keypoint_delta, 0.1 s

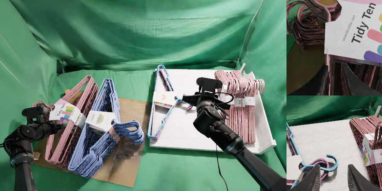R 190 623 393, 20 60 77, 97 1 -26, 32. L -447 706 324, -11 80 60, 99 0 17, 15. Camera 910, -7 84 54, 100 8 0

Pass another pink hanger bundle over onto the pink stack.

R499504503506501497498500499 L500499500483498500513498505
